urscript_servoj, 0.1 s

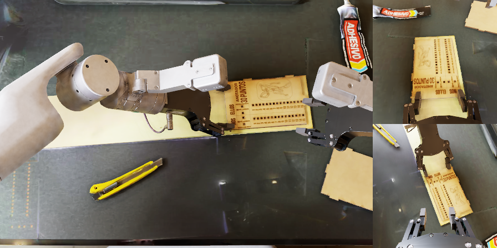R joints 3 69 -19 -117 24 28 49, 353 -173 119, 24 60 -76, 96 -24 11, 38. L joints -42 30 71 -80 -28 15 -39, 399 -49 18, 7 -78 -62, -100 -8 0, 62. Camera 140 9 871, 26 0 -97, 0 -100 0
servoj([0.0495, 1.2021, -0.3358, -2.0474, 0.4224, 0.4924, 0.8532]) # right
rq_move(117) # right
servoj([-0.7355, 0.5265, 1.2460, -1.3988, -0.4862, 0.2591, -0.6813]) # left
rq_move(31) # left

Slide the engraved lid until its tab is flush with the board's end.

servoj([-0.7382, 0.5196, 1.2473, -1.3959, -0.4842, 0.2647, -0.6777]) # left
rq_move(30) # left
